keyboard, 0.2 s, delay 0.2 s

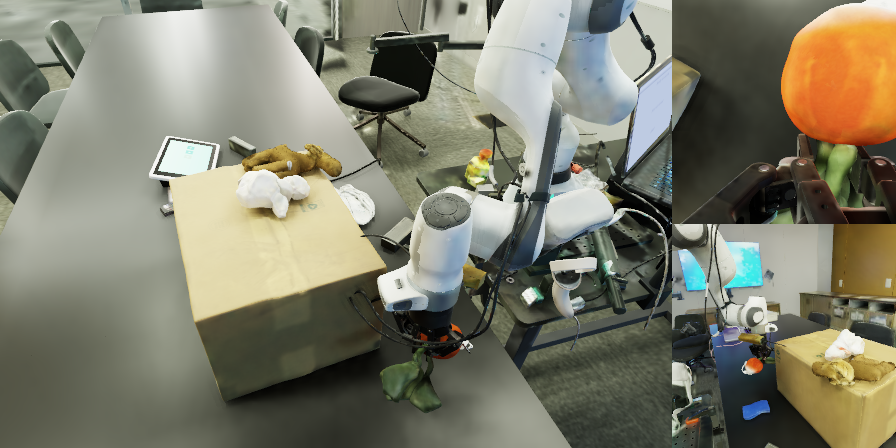R 165 720 488, 2 100 -1, 80 -2 -61, 27. Camera 845, 0 64 77, 100 0 0

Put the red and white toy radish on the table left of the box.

> f14 w1 x27
